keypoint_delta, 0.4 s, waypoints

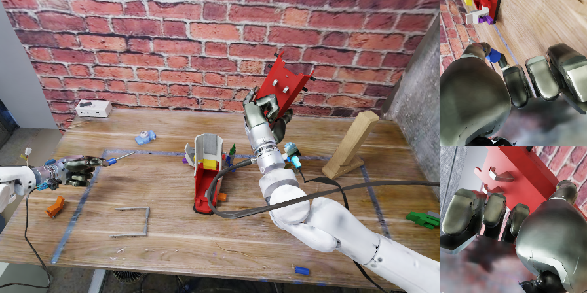R 140 444 569, 56 -9 83, 80 31 -51, 83, tips -11 -115 248, -10 -216 249, 12 -136 156, 36 -137 150, 50 -146 133. L -363 718 585, 98 19 10, -22 78 59, 15, tips -38 158 225, -38 185 224, -16 150 130, 6 152 125, 21 163 111. Camera 880, 0 74 68, 100 0 0

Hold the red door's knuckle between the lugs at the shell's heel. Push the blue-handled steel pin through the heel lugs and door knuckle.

R461520475512511485448485539t500500500m500500500r500500500 L527504514505496470497519487t500500500m500500500r500500500
